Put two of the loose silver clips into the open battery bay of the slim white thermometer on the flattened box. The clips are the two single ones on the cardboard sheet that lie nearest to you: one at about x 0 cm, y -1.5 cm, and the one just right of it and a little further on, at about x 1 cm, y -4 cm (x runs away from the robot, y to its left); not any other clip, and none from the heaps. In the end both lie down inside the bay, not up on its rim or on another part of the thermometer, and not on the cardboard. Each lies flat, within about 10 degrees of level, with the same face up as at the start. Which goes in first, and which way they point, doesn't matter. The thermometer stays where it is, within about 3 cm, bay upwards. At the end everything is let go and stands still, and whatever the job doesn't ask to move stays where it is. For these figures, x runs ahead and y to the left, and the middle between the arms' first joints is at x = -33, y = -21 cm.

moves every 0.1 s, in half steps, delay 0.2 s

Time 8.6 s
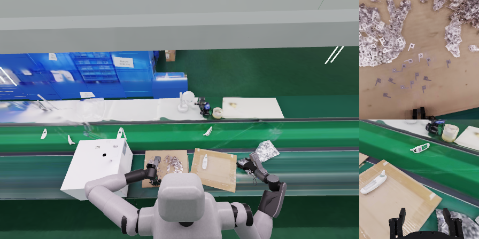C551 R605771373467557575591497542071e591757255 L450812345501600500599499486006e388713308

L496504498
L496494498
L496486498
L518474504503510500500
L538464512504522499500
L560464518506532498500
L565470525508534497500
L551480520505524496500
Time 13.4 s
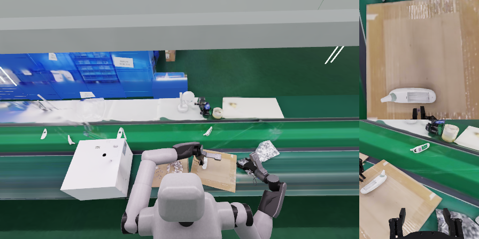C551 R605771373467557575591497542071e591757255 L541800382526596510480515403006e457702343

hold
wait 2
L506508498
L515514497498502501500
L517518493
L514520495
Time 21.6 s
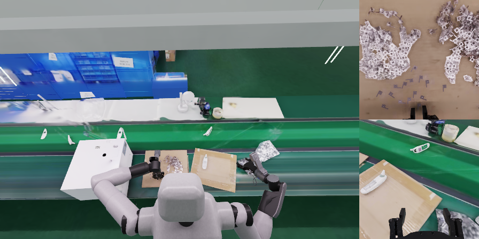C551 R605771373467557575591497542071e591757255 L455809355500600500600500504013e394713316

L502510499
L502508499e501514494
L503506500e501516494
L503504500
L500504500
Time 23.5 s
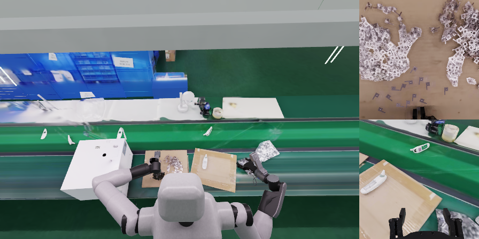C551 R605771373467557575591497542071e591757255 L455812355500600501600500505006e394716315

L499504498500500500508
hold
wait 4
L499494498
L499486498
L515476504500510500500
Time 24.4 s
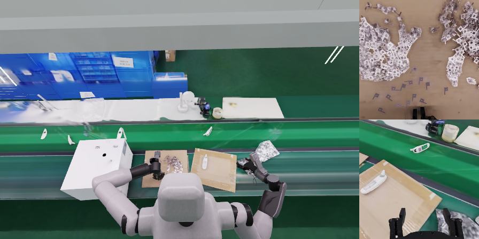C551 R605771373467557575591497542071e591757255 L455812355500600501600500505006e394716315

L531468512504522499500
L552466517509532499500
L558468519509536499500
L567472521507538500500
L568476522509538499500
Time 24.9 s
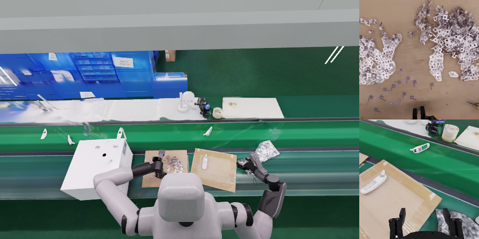C551 R605771373467557575591497542071e591757255 L461807356500600503599500489006e396714318

L568480522509538499500
L568484522506538498500
L569486524506538498500
L568486525509538499500
L568488522509538499500
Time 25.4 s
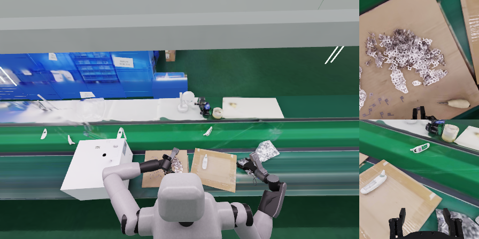C551 R605771373467557575591497542071e591757255 L477802361503600509590501456006e405714326

L568488522507538500500
L569490524506536498500e548488532
L570490526508536497500
L565494525507538500500
L565494522507538500500
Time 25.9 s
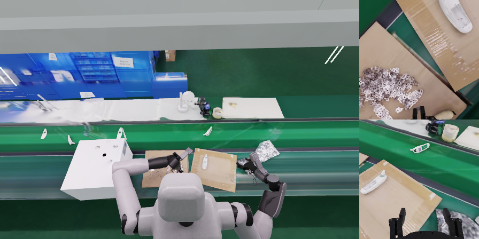C551 R605771373467557575591497542071e591757255 L494800366509599513570504429006e416713334

L568494522507536500500e554472527
L568498520506536498500e558460529
L563496529508538501500
L560496528508536501500
L563498526508536501500
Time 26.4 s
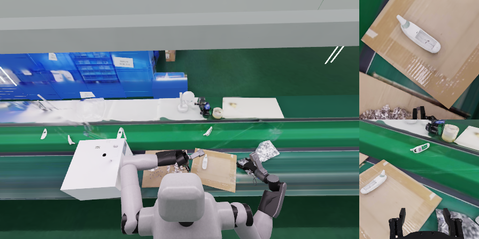C551 R605771373467557575591497542071e591757255 L511799372515598516543508410006e429709340

L563498526507538500500e571448516
L563500526508538501500e573452512
L559498534511538502500
L536500519506520501500
L529500519506518501500
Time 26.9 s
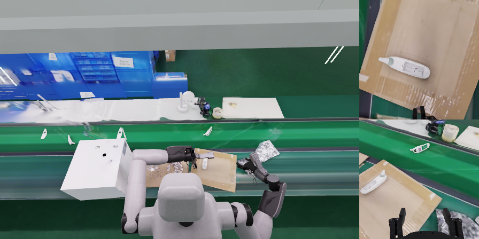C551 R605771373467557575591497542071e591757255 L527799378521596516510514402006e444700343

L534502520506522501500
L538500519506522501500e535510497
L522500514503512500500e513518498
L521502505499508498500
L522502506502512499500
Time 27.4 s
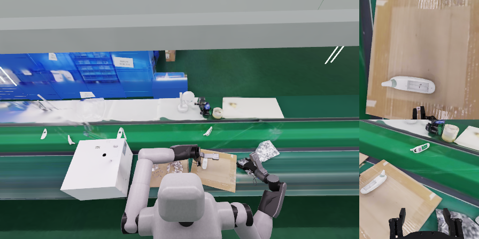C551 R605771373467557575591497542071e591757255 L536799382523596517492519402006e454699343

L521502509503512500500
L514502509503510500500e510516497
L514500509503508500500e506520498
L517504503499506498500
L517502503500508500500
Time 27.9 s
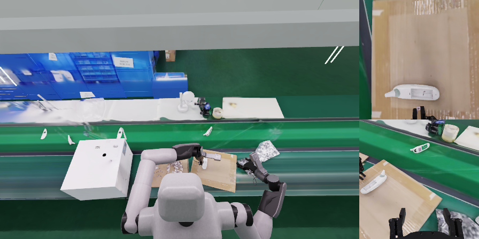C551 R605771373467557575591497542071e591757255 L540800384525595516483521404006e457701343

L514502505502508499500
L507502503e502512499
Le497512500
hold
hold
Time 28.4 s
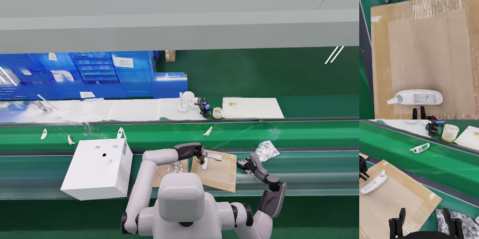C551 R605771373467557575591497542071e591757255 L543800385527595516478522405006e459703342

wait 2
L505506496497500500500
L509512496493500497500
L512518496492500496500
L508518497493500497500
L505514496e499528496
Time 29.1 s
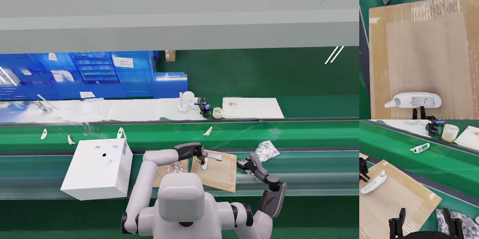C551 R605771373467557575591497542071e591757255 L544802385528595512478519404006e459705342

L508512497496500498500
L505514496494500495500
L503514500495500496500
L500512500
L503510500496500498500
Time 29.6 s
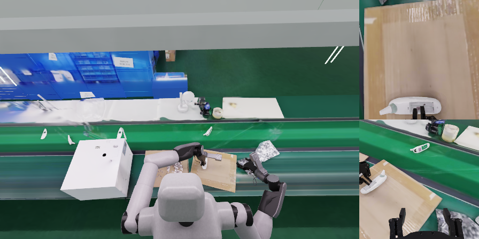C551 R605771373467557575591497542071e591757255 L545805384530595508478515404006e460710341

L504504499
L504502499
hold
hold
hold
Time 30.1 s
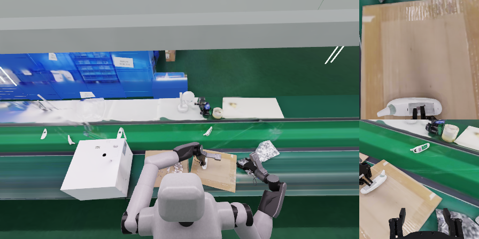C551 R605771373467557575591497542071e591757255 L545807384531595506478513403006e460713340

hold
L502498499500500500514
L502500499500500500505
hold
hold
hold
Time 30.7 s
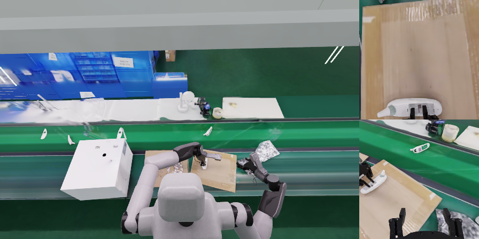C551 R605771373467557575591497542071e591757255 L545807384531595506478513403013e460713341

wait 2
L494486499
L490472500
L488460504
L489454508
L489458508502500499509
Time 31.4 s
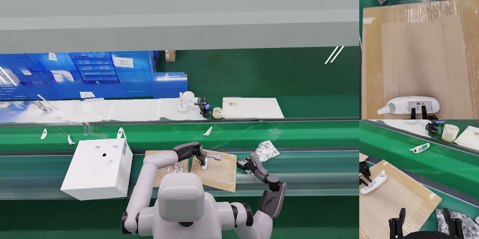C551 R605771373467557575591497542071e591757255 L544804383531595506478513403011e458712341

L487464509502500499509e475494503
L490480507500500500506e483504500
L498492501
hold
hold
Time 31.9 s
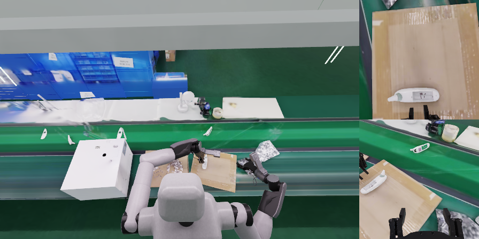C551 R605771373467557575591497542071e591757255 L542796385531595506478513403019e454709342

hold
hold
hold
hold
hold
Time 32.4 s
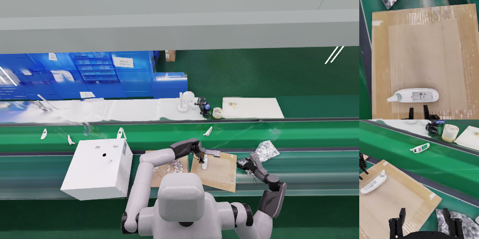C551 R605771373467557575591497542071e591757255 L542796385531595506478513403019e454709342

hold
hold
hold
hold
hold
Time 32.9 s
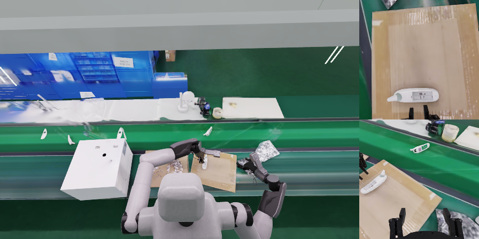C551 R605771373467557575591497542071e591757255 L542796385531595506478513403019e454709342

hold
hold
hold
hold
hold
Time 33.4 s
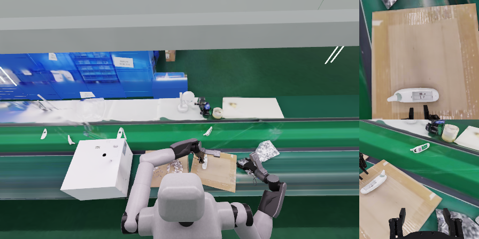C551 R605771373467557575591497542071e591757255 L542796385531595506478513403019e454709342

done
